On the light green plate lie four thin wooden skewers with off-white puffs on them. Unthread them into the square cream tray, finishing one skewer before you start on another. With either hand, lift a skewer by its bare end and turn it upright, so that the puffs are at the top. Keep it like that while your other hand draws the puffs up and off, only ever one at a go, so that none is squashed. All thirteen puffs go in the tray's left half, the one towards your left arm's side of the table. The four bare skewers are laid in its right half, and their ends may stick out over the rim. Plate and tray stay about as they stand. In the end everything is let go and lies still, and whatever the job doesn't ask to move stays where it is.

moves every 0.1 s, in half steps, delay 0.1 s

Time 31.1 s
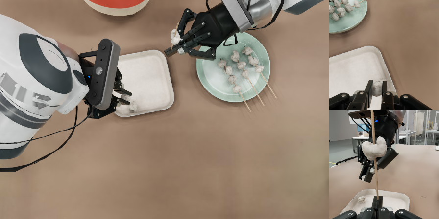C578 R510689321414522453452501588002e608569307 L489698295558581490484499401017e401552271

L499558502
L501542507
L503524508504498502514
L503512508504498502514
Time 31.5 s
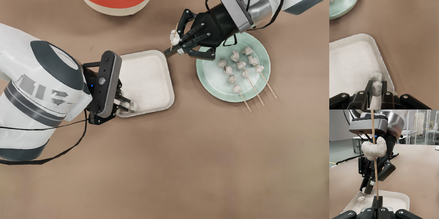C578 R510689320415522453452501588002e608570307 L488707294556582489483499402017e407557275

L503504508503498499514
L501500507503500499505
L502472510e487484478
L504444511e466472465
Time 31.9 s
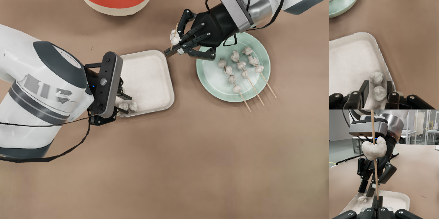C578 R510689320415522453452501588002e608570307 L489708295556582490483500401031e408557275

L520406537501496494514
L532374561499490488514
L539360584498486481511
L542358599497484479500
